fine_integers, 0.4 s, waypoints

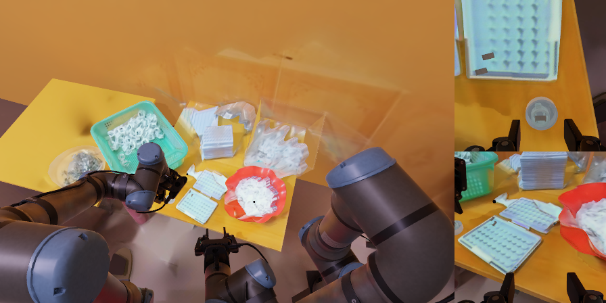R 209 2 80, 84 2 -53, 3 -100 0, 55. L 374 188 41, 0 0 -100, -84 54 0, 46. Camera -92 -25 1046, 55 -2 -84, -4 -100 0
20859,244,7984,-27419,-465,-15099,5484,37351,18822,4071,-15028,27583,10,4633

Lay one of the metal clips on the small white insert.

20872,240,8007,-27348,-385,-15200,5443,37454,18831,5877,-14980,27592,0,4967
